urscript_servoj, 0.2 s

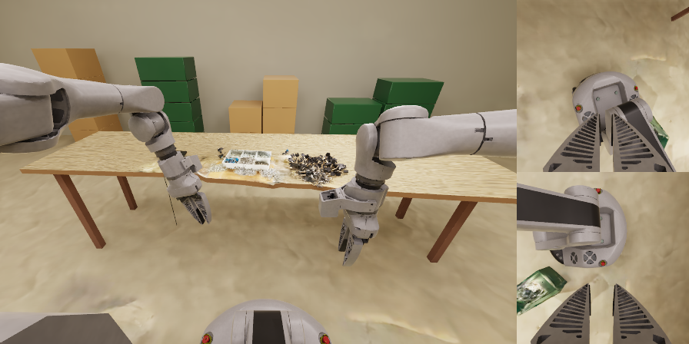R joints 8 -63 -102 -134 24 -74 59, 148 -212 100, 0 0 -100, 100 -8 0, 40. L joints -12 37 111 -55 -106 79 -18, 282 207 104, -9 -33 -94, -24 -91 34, 19. Base. Camera -236 24 590, 86 1 -51, 1 -100 0
servoj([0.1459, -1.0915, -1.7867, -2.3306, 0.4111, -1.2879, 1.0364]) # right
rq_move(171) # right
servoj([-0.2132, 0.6505, 1.9363, -0.9549, -1.8522, 1.3857, -0.3162]) # left
rq_move(214) # left
set_base([0.000, 0.000, 0.0000])

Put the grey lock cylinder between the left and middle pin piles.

rq_move(170) # right
set_base([0.010, -0.001, 0.0000])
